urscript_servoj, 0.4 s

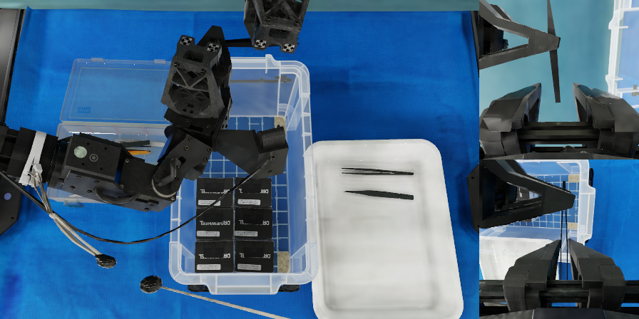R joints -26 20 -30 17 94 -24, 153 -16 262, -20 20 -96, 98 1 -20, 8. L joints -7 10 18 82 76 -28, 143 34 252, 93 -27 -23, -23 3 -97, 37. Camera -163 -2 766, 30 2 -95, 2 -100 -1
servoj([-0.4533, 0.3545, -0.5197, 0.2890, 1.6434, -0.4117]) # right
rq_move(226) # right
servoj([-0.1300, 0.1822, 0.3112, 1.4307, 1.3261, -0.4916]) # left
rq_move(121) # left

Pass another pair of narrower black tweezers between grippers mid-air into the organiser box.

rq_move(255) # right
servoj([-0.1152, 0.1804, 0.2909, 1.4590, 1.3144, -0.4998]) # left
rq_move(255) # left
